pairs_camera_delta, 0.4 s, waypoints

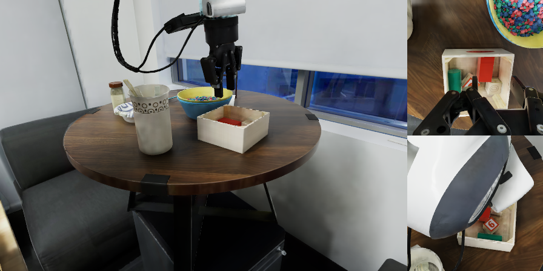R 54 -115 581, 11 85 51, 60 -46 65, 52. Camera 256, -3 -91 -41

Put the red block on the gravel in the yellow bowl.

position x=+10 y=+6 z=+1 rotation rx=+0.0 ry=+1.9 rz=+0.5 grip=-1
